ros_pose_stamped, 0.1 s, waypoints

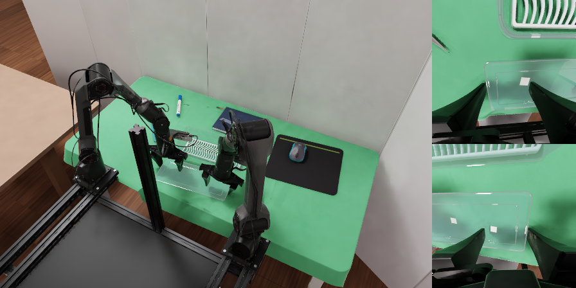R 171 -114 21, -6 12 -99, 10 -99 -13, 81. L 176 101 22, -3 -11 -99, 11 -99 11, 80. Camera -523 -464 1054, 62 32 -72, 46 -89 0
right_pose: {position: {x: 0.1714, y: -0.1139, z: 0.0209}, orientation: {x: -0.996, y: -0.051, z: 0.025, w: 0.063}}
right_gripper: {position: 0.0810}
left_pose: {position: {x: 0.1757, y: 0.1006, z: 0.0225}, orientation: {x: 0.997, y: 0.056, z: -0.016, w: 0.055}}
left_gripper: {position: 0.0805}

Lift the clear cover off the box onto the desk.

right_pose: {position: {x: 0.1697, y: -0.1193, z: 0.0169}, orientation: {x: -0.996, y: -0.054, z: 0.014, w: 0.074}}
right_gripper: {position: 0.0817}
left_pose: {position: {x: 0.1765, y: 0.1033, z: 0.0165}, orientation: {x: 0.996, y: 0.054, z: -0.001, w: 0.070}}
left_gripper: {position: 0.0820}
